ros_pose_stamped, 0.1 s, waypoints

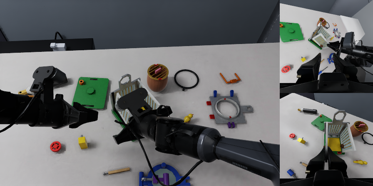R 328 11 127, 59 33 -74, 49 -87 -1, 6. L 296 123 222, 31 -67 -68, -46 -73 51, 37. Camera -8 16 719, 59 -4 -81, -6 -100 0
right_pose: {position: {x: 0.3278, y: 0.0111, z: 0.1269}, orientation: {x: -0.902, y: -0.233, z: -0.351, w: 0.094}}
right_gripper: {position: 0.0059}
left_pose: {position: {x: 0.2964, y: 0.1232, z: 0.2222}, orientation: {x: 0.900, y: -0.168, z: 0.236, w: 0.326}}
left_gripper: {position: 0.0371}

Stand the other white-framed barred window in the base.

right_pose: {position: {x: 0.3292, y: 0.0133, z: 0.1268}, orientation: {x: -0.899, y: -0.238, z: -0.354, w: 0.094}}
right_gripper: {position: 0.0000}
left_pose: {position: {x: 0.2961, y: 0.1237, z: 0.2221}, orientation: {x: 0.899, y: -0.170, z: 0.231, w: 0.331}}
left_gripper: {position: 0.0376}
